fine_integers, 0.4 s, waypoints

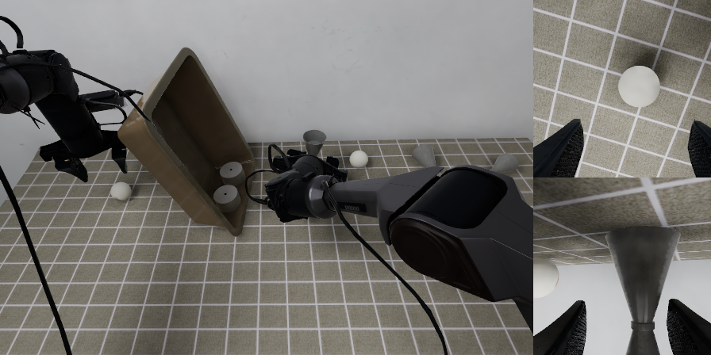R 527 -79 49, 83 -33 -44, 36 93 -2, 51. L 464 338 101, 14 4 -99, 26 -96 -1, 65. Camera 17 20 535, 69 1 -72, -1 -100 -3
52694,-7853,4872,3631,20044,-2536,5095,46351,33788,10053,-30809,-4144,-2197,6490

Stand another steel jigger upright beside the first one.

48993,-7729,6726,3715,20285,-2868,5196,46350,33792,10057,-30803,-4147,-2206,6576
